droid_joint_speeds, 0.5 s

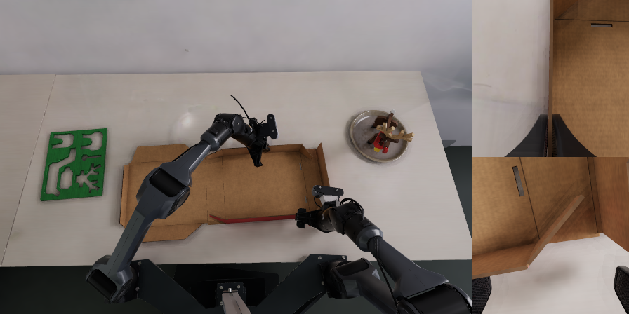R joints 8 71 -19 -2 38 26, 152 -264 44, 11 2 -99, -15 -99 -4, 99. L joints -38 148 -124 -35 55 66, 401 -123 38, 1 -55 -84, -100 -5 2, 3. Camera 7 -11 956, 37 -1 -93, -2 -100 0

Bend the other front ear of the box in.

[-0.76, 0.21, -0.07, 0.60, 0.05, -1.65, 0.00, 0.00, 0.00, 0.00, 0.00, 0.00, 0.00, 1.00]
